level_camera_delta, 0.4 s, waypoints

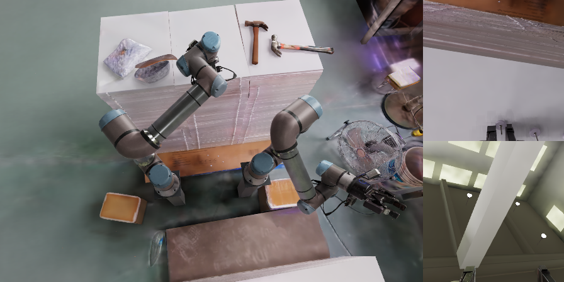R 682 892 92, 59 -47 -66, 81 38 45, 62. L -37 978 811, -12 92 37, -96 -1 -29, 11. Camera 2097, 0 92 38, 100 0 0

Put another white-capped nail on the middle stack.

R500500500500500500499 L505467476500503500505
